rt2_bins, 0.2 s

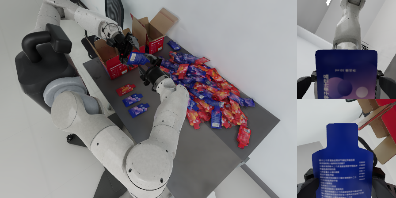R 335 -64 356, 7 100 0, -50 4 -87, 64. L 312 -45 371, -7 -100 0, -48 4 -88, 82. Camera 48 -517 837, 32 45 -83, 81 -59 0

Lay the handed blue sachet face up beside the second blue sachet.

0 128 128 128 128 128 128 90 128 128 128 128 128 128 0
